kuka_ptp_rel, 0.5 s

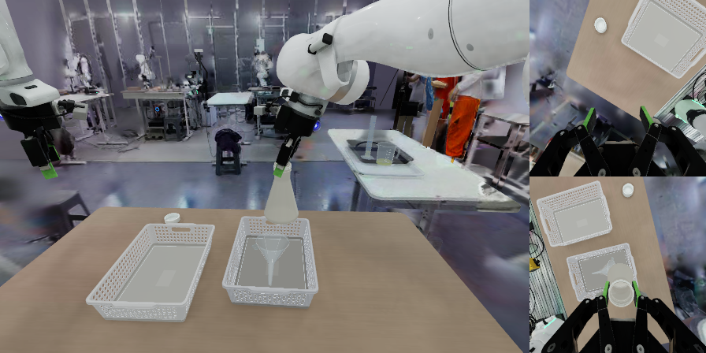R joints 9 6 14 -101 17 117 -58, 574 -116 271, 9 33 -94, 96 -27 0, 49. L joints -4 -19 7 -122 2 112 63, 492 445 299, 17 0 -99, -84 -52 -15, 88. Camera -93 -94 532, 92 3 -39, 3 -100 -1

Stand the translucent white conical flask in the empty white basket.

R: PTP_REL {A1 4.20, A2 0.92, A3 3.03, A4 0.66, A5 -2.14, A6 2.20, A7 7.64}
R: GRIP(9.0)
L: PTP_REL {A1 1.09, A2 -0.42, A3 2.23, A4 0.37, A5 0.31, A6 -0.70, A7 3.20}
